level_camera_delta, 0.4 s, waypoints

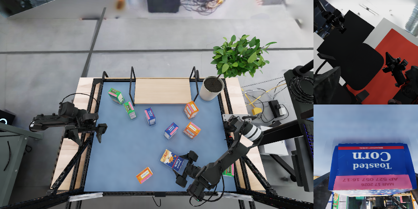R 120 888 28, -61 71 35, -51 -1 -86, 79. L -301 655 109, 51 -23 -83, -72 -65 -26, 80. Camera 920, 0 91 41, 100 0 0

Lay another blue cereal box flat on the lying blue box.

R492423558493511480501 L500500500500500500500
